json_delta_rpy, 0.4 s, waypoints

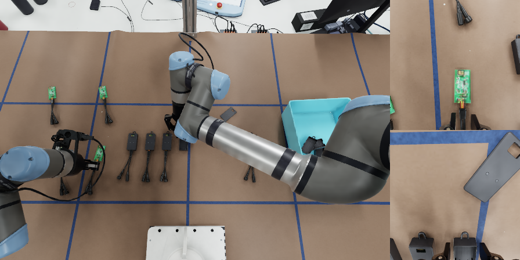R 456 13 19, -48 1 -88, -2 -100 0, 49. L 336 348 41, 17 -2 -99, -13 -99 0, 27. Camera 193 -21 796, 34 -1 -94, -1 -100 1

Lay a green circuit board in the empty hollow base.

{"right": {"position": {"x": -1.9, "y": -1.9, "z": 23.2}, "rotation": {"roll": 0.0, "pitch": -1.3, "yaw": -0.2}, "grip": 0.54}, "left": {"position": {"x": 0.0, "y": -0.9, "z": -25.2}, "rotation": {"roll": 0.0, "pitch": 0.0, "yaw": 0.2}, "grip": 0.32}}
